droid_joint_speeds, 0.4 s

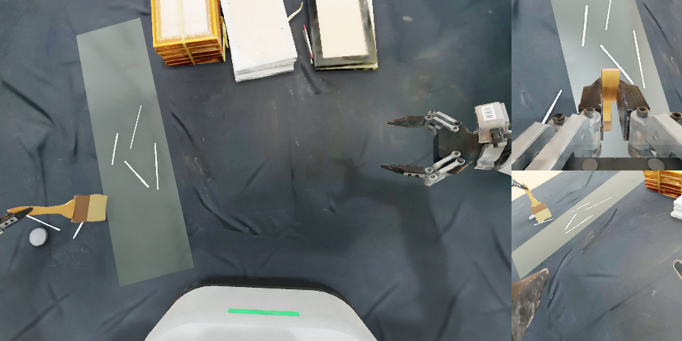R joints -2 17 -73 81 72 14 -57, 400 -233 309, 18 90 -41, 90 -32 -31, 101. L joints 123 -33 -63 -74 -66 18 47, 256 584 212, 62 -33 -71, 0 -90 43, 11. Camera 302 -1 701, 11 4 -99, 1 -100 -4

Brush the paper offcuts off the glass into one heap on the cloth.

[0.00, 0.00, 0.00, 0.00, 0.00, 0.00, 0.00, 0.00, -0.11, -0.08, 0.06, -0.31, -0.04, 0.15, -0.36, 1.00]
